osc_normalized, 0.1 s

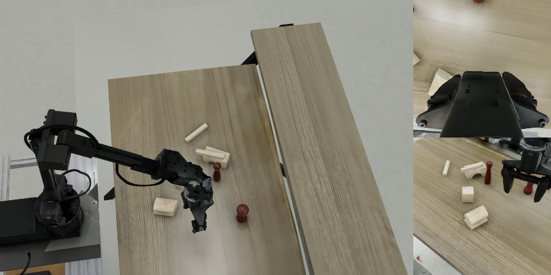R 286 -72 98, -4 -7 -100, 17 -98 6, 50. Camera 241 -554 1196, 8 52 -85, 99 -15 0

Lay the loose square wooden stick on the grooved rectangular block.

[0.009, 0.055, -0.002, 0.001, 0.002, 0.007, -1.00]
